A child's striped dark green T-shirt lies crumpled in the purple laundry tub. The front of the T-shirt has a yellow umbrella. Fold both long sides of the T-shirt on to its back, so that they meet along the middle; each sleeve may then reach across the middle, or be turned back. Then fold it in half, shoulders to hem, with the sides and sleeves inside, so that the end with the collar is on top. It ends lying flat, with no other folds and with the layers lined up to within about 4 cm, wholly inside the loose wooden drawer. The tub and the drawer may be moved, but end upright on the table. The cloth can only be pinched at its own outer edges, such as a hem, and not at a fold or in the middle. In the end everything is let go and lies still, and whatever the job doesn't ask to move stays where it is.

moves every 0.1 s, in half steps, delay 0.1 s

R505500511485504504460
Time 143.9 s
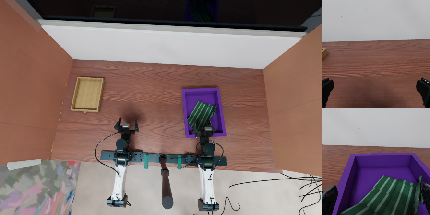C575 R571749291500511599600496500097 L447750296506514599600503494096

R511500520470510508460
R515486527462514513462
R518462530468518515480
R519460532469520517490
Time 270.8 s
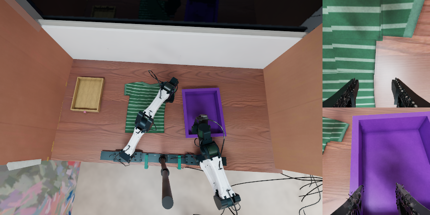C575 R562744293502566575600498499037 L510774334499600498600501491038

hold
hold
L497526501
L497546501500504500500
L492558494
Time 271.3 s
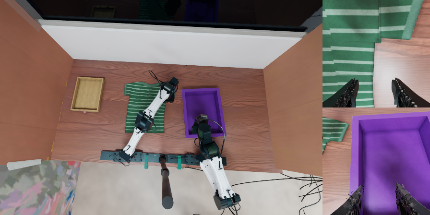C575 R563743293502566575600498499037 L511777334499600498600500490038

L490534490
L493522493
L493520495500502500500
L493520495
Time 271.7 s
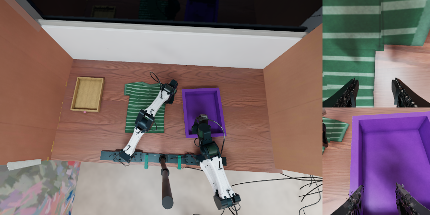C575 R563743293502566575600498499037 L510785334499600497599501489038

L493516495
L493512495500502500500
L493514495
L492514494
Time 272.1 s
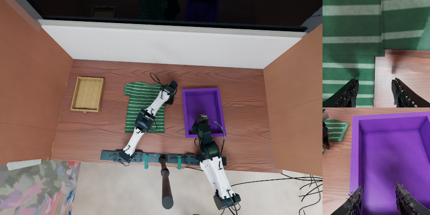C575 R563743293502566575600498499037 L510788334499600497599501488038

L493514495500502500500
L492512494
L492506494
L492506494
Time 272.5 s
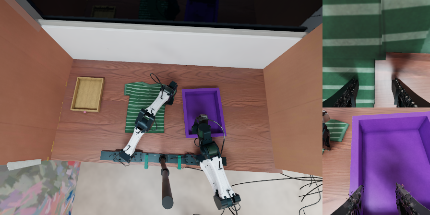C575 R563743293502566575600498499037 L510790334499600497599501487038

L492506494
L492506494
L495506494
L495506494
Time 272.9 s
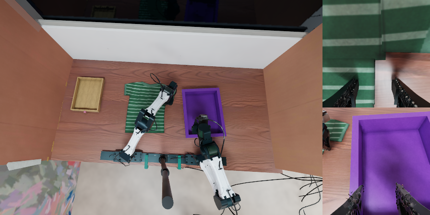C575 R563744293502566575600498499037 L510790334499600498599501487038

L495506494
L495506494
L495506494
L495506494
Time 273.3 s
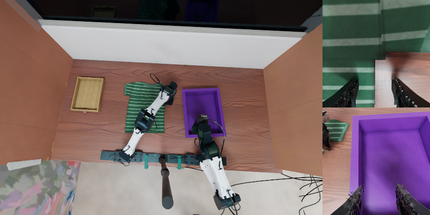C575 R563744293502566575600498499037 L510790334499600498599500486038

L495506494
L496506495
L496506495
L496504495
L498504496
L498504496
L498504496
L498504496
L498504496
L497504498
L498504496
L498504496
L498504496
L498504496
L498504496499500502463
L498504496499500502463
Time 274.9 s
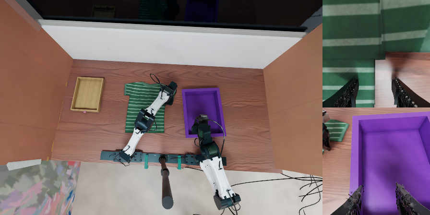C575 R563744293502566575600498499037 L509790334498600498599501486027

L507504497498500496486
L501504498498500499490
L501504498498500499490
L501504498498500499490
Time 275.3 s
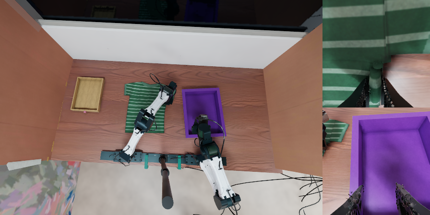C575 R563744293502566575600498499037 L509790334499600498599501487011

L501504498
L501504498
L501504498
L501504498
L501504498
L501504498
L501504498
L501504498
L501504498
L501504498
L501504498
L501504498
L501504498
L498456499
L493408500
L485366511
L483328539518502488490
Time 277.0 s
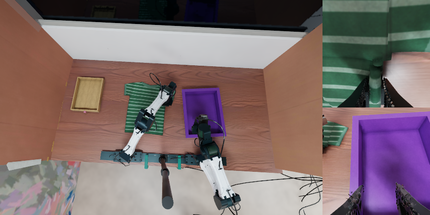C575 R563744293502566575600498499037 L507786329496599488599502487011

L486360549523500487490
L470362547529500483490
L455350537527500482490
L462358530527502485490
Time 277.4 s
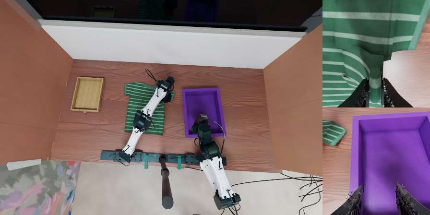C575 R563744293502566575600498499037 L504774331500599487599498487011

L459340538534500475490
L474360531534502479490
L460356526529502476490
L448390523517502468490
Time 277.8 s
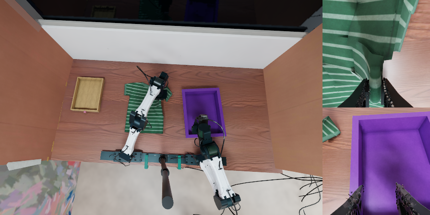C575 R563744293502566575600498499037 L499764333509599490599490489011

L440412524508502460490
L436430522511502452490
L444442517515504447490
L459454510517506444490
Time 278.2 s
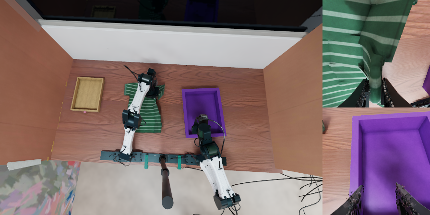C575 R563744293502566575600498499037 L488764336527595484596472494011

L467460509518506442490
L476472510518504442490
L479478512519504445490
L483480515521504451490
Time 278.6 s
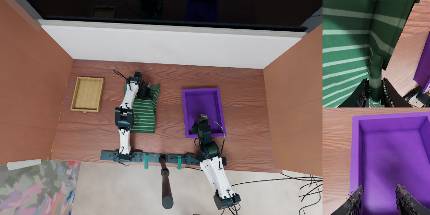C575 R563744293502566575600498499037 L481772335553583481584446498011

L485480519521504459490
L486486520520504468490
L492484519516504480490
L490490518515504486490
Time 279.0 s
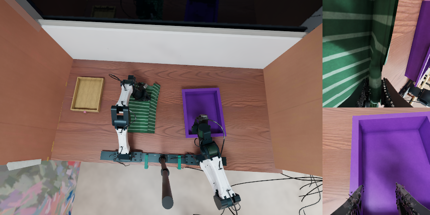C575 R563744293502566575600498499037 L479775335569570483571429498011

L489488516515502489490
L485490519517502490490
L482490519515500493490
L485488519515500493490
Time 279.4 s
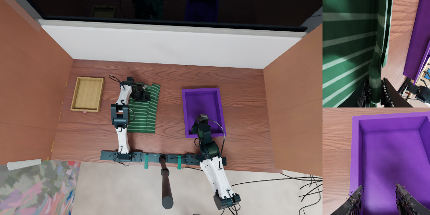C575 R563744293502566575600498499037 L478779335574565483565424498011

L486488520513500495490
L486488520513502495490
L485490519513502495490
L487482523517502497490
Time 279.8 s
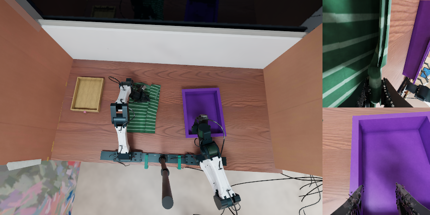C575 R563744293502566575600498499037 L478782335577561482562421499011

L489472524517500500490
L491466523518500502490
L491466523518500502490
L491466520515500503490
